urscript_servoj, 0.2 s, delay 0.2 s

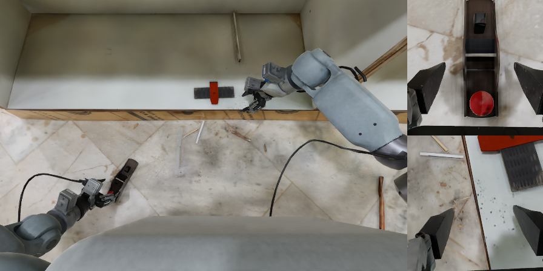R joints -35 54 -15 81 -6 -27 -62, 459 -114 159, 7 46 -88, 99 -16 0, 66. L joints 96 -13 16 -94 -52 -16 -7, 160 390 68, 47 -24 -85, -46 -89 1, 73. Camera 114 36 927, 27 0 -96, 0 -100 0
servoj([-0.6034, 0.9356, -0.2693, 1.4138, -0.1025, -0.4678, -1.0764]) # right
rq_move(90) # right
servoj([1.6721, -0.2223, 0.2860, -1.6485, -0.9149, -0.2717, -0.1291]) # left
rq_move(71) # left

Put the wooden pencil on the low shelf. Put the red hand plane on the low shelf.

servoj([-0.8041, 0.8681, -0.2099, 1.5741, -0.0817, -0.6122, -0.9175]) # right
rq_move(88) # right
rq_move(68) # left
